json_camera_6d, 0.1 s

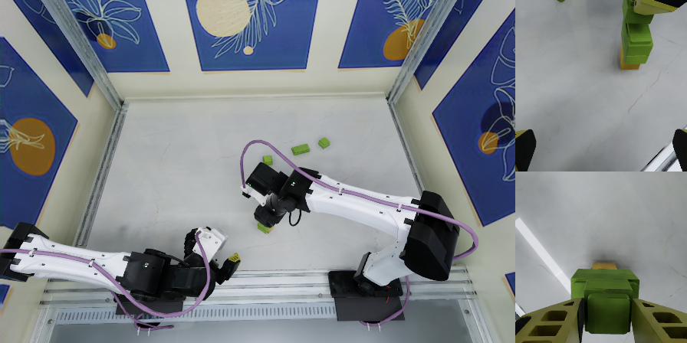R 27 119 782, -23 34 91, 59 -70 41, 31. L -98 201 734, 49 -24 84, 79 52 -31, 92. Camera 851, -1 -51 -86
{"right": {"position": [0.027, 0.119, 0.782], "rotation": [-0.772, -0.635, 0.036, 0.592, -0.696, 0.406], "gripper": 0.031}, "left": {"position": [-0.098, 0.201, 0.734], "rotation": [0.359, -0.818, -0.450, 0.794, 0.521, -0.314], "gripper": 0.092}}

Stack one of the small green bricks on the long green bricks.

{"right": {"position": [0.030, 0.128, 0.789], "rotation": [-0.783, -0.619, 0.060, 0.585, -0.701, 0.409], "gripper": 0.018}, "left": {"position": [-0.098, 0.201, 0.734], "rotation": [0.359, -0.817, -0.452, 0.794, 0.522, -0.312], "gripper": 0.093}}
